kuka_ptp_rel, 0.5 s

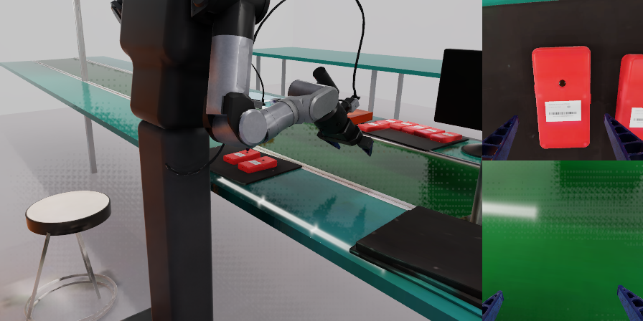R joints 3 -10 0 -119 -13 57 -94, 431 -235 89, 79 9 -61, 13 -99 1, 103. L joints -41 39 -62 -126 34 98 7, 253 94 56, 22 0 -97, -1 -100 0, 84. Camera -602 -1015 474, 58 75 -32, 79 -61 0

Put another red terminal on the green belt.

L: PTP_REL {A1 -0.92, A2 0.04, A3 -2.16, A4 2.35, A5 -0.20, A6 -2.74, A7 -1.84}
L: GRIP(85.0)
